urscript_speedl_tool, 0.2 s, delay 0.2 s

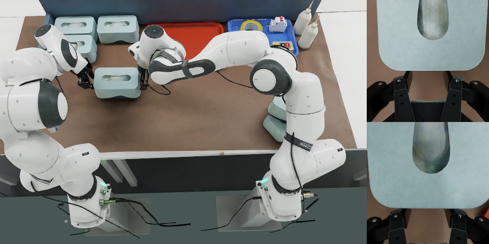R -190 1119 733, -26 97 -1, -4 0 100, 52. L -414 1109 732, 24 97 0, 4 -1 -100, 53. Camera 1175, 0 90 43, 100 0 0

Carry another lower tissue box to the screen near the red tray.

speedl(in_tool([-0.030, 0.004, 0.022, -0.01, -0.07, -0.03]), a=5) # right
rq_move(103) # right
speedl(in_tool([-0.024, 0.000, 0.017, 0.00, 0.00, 0.00]), a=5) # left
rq_move(101) # left
